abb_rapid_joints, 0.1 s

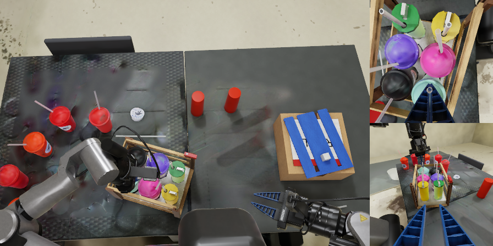R joints 59 -71 -37 -136 28 -47 -8, 218 -189 316, 37 87 -34, 92 -39 -1, 23. L joints -49 75 -39 -121 90 79 131, 320 196 216, 4 -27 -96, -99 9 -7, 0. Camera 67 30 1308, 38 -1 -92, -3 -100 -1
T_ROB_R: MoveAbsJ [58.9,-71.4,-36.5,-135.8,27.8,-47.3,-8.0], vmax, fine, tool0;
T_ROB_R: g_MoveTo 23.1;
T_ROB_L: MoveAbsJ [-49.1,75.0,-38.6,-121.3,89.9,79.4,131.4], vmax, fine, tool0;
T_ROB_L: g_MoveTo 0.3;

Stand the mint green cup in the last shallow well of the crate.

T_ROB_R: g_MoveTo 23.9;
T_ROB_L: MoveAbsJ [-48.2,74.6,-39.3,-121.1,88.8,78.6,131.7], vmax, fine, tool0;
T_ROB_L: g_MoveTo 0.0;
